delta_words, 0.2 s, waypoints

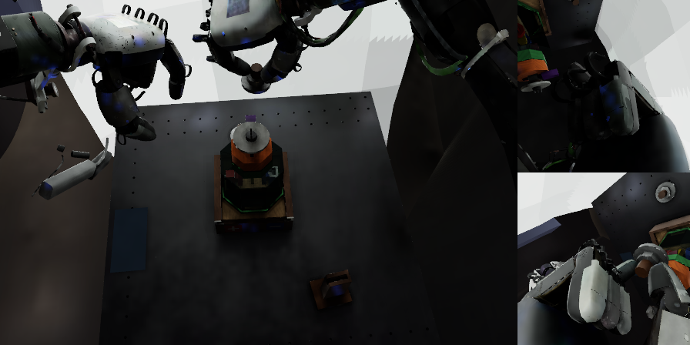R -4 456 422, -13 92 -38, 96 2 -28, 13, tips 41 89 64, 42 50 69, 23 74 2, 36 73 -13, 47 71 -29. L -134 480 380, 60 74 -30, 38 7 92, 57, tips 33 -114 79, 31 -30 82, 25 -73 17, 41 -70 5, 56 -67 -8. Camera 690, 0 86 50, 100 0 0

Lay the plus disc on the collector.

R left 5 up 10 near 52 ccw 7 close 13t500500500i500500500 L right 0 tipaway 0 open 6t500501500i500499500
